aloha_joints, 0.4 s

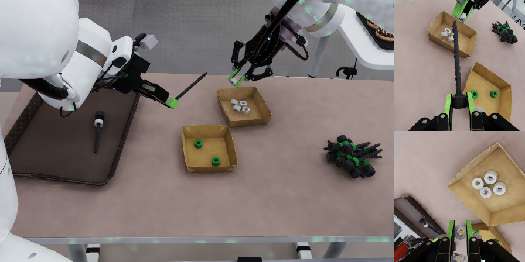R joints 32 27 -8 -90 41 120 38, 605 -13 110, -10 54 -84, -57 -72 -40, 21. L joints -24 4 15 -132 -71 125 92, 515 169 97, 7 -79 -61, -78 -42 47, 25. Camera -256 197 709, 73 -10 -67, -7 -99 8
[-0.421, 0.064, 0.264, -2.308, -1.236, 2.174, 1.606, 0.29, 0.554, 0.468, -0.137, -1.573, 0.719, 2.087, 0.672, 0.24]

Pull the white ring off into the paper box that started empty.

[-0.421, 0.064, 0.264, -2.308, -1.236, 2.174, 1.606, 0.00, 0.566, 0.381, -0.152, -1.783, 0.692, 2.230, 0.581, 0.00]
